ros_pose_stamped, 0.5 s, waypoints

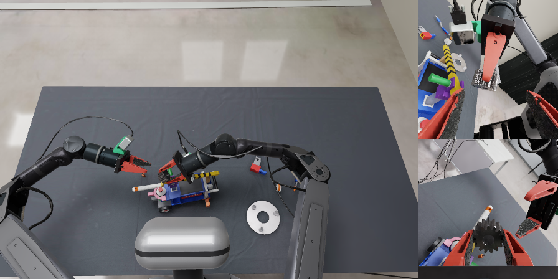R 383 92 303, -23 85 -47, 65 50 58, 40. L 403 157 325, -25 -96 -16, -60 3 80, 65. Camera 65 -30 1208, 45 -3 -89, -3 -100 2
right_pose: {position: {x: 0.3829, y: 0.0923, z: 0.3027}, orientation: {x: -0.250, y: -0.821, z: -0.434, w: 0.274}}
right_gripper: {position: 0.0405}
left_pose: {position: {x: 0.4034, y: 0.1571, z: 0.3253}, orientation: {x: 0.686, y: -0.328, z: 0.121, w: 0.639}}
left_gripper: {position: 0.0651}

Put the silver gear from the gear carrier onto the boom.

right_pose: {position: {x: 0.3857, y: 0.1079, z: 0.3050}, orientation: {x: -0.243, y: -0.812, z: -0.449, w: 0.282}}
right_gripper: {position: 0.0000}
left_pose: {position: {x: 0.4022, y: 0.1568, z: 0.3151}, orientation: {x: 0.663, y: -0.348, z: 0.123, w: 0.651}}
left_gripper: {position: 0.0658}
